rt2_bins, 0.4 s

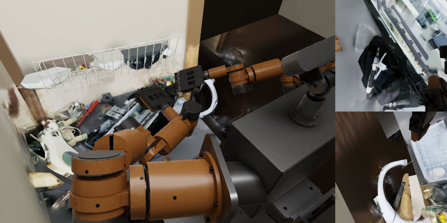R 513 -101 96, -11 -21 -97, -92 -35 18, 150, tips -95 -45 168, -184 -205 111, -160 -230 112, -37 -90 42, -18 -109 35. L 572 73 93, 14 -1 -99, 78 62 10, 26, tips -95 81 142, -89 104 140, -65 121 139, -37 91 42, -19 109 34. Camera -247 500 1059, 57 -36 -74, -53 -85 0

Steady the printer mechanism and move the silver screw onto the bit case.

0 129 129 127 128 128 128 0 128 128 128 128 128 126 128 128 128 128 128 128 128 128 128 127 126 128 128 128 128 211 128 128 128 128 128 128 128 128 128 128 128 128 128 128 128
